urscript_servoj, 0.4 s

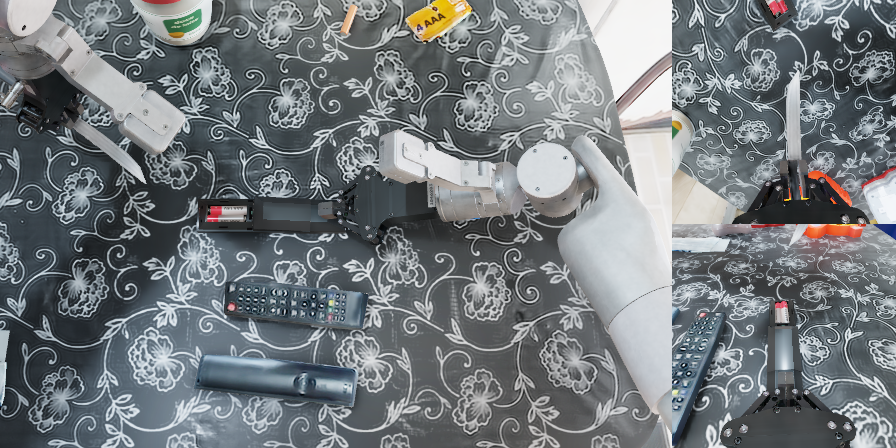R joints 33 31 -51 -60 25 -12 63, 430 -31 27, 1 91 -41, 100 0 2, 0. L joints -95 38 107 -76 -5 8 -77, 496 242 153, 5 7 -100, -88 47 -1, 11. Camera 152 -10 878, 29 -3 -96, -1 -100 3
servoj([0.5812, 0.5384, -0.8891, -1.0429, 0.4395, -0.2016, 1.0953]) # right
rq_move(255) # right
servoj([-1.6643, 0.6643, 1.8744, -1.3344, -0.0873, 0.1394, -1.3426]) # left
rq_move(215) # left

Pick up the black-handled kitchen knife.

servoj([0.5770, 0.5407, -0.9004, -1.0358, 0.4261, -0.1917, 1.0922]) # right
servoj([-1.5090, 0.7716, 1.7640, -1.1658, -0.4304, 0.4891, -1.1760]) # left
rq_move(255) # left
